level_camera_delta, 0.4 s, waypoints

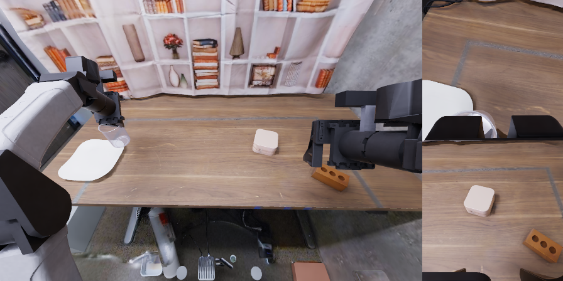R 276 329 243, 2 68 73, 100 1 -3, 74. L -332 373 436, -13 76 64, 98 0 19, 4. Camera 545, -1 72 69, 100 1 0

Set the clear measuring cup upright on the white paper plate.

R500500500 L392529490497478499496
